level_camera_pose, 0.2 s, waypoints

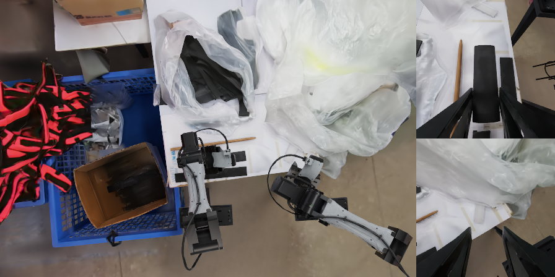R 342 1120 -57, 23 82 53, 94 -4 -34, 54. L 66 1195 -29, 64 77 4, 12 -4 -99, 44. Camera 2019, 1 100 4, 100 -1 0
R586780236523582553594496466054 L517799243564577504512496401044

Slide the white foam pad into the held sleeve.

R584788238529578556590498457053 L506796243563577513521499402032
